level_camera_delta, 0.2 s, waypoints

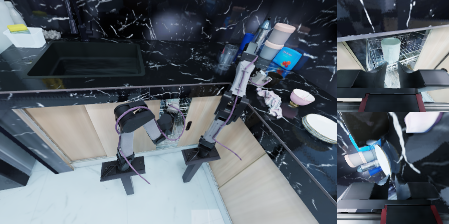R 520 388 736, 76 55 36, -48 84 -26, 17. L 93 603 616, 17 -16 97, 99 1 -17, 33. Camera 416, 8 72 69, 99 -11 0

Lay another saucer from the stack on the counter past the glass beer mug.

R502467450505509498499 L500500500500500500501
